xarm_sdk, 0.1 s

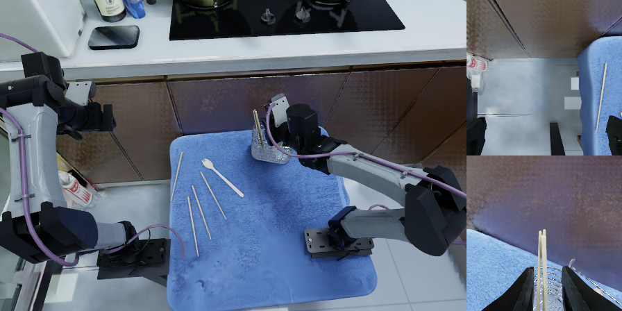R 331 -117 209, 82 40 -40, 45 -89 3, 20. L 274 357 296, 45 1 -89, 1 -100 -1, 90. Camera -186 10 840, 53 -2 -85, -6 -100 -1
right.set_servo_cartesian([330.7, -117.0, 209.3, 176.2, -66.2, 30.0])
right.set_gripper_position(192)
left.set_servo_cartesian([273.8, 357.1, 296.3, -179.7, -27.0, 0.5])
left.set_gripper_position(850)

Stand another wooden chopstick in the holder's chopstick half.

right.set_servo_cartesian([330.8, -117.0, 208.9, 176.2, -66.2, 30.0])
right.set_gripper_position(210)
left.set_servo_cartesian([273.7, 357.0, 296.4, -179.7, -27.0, 0.6])
left.set_gripper_position(842)
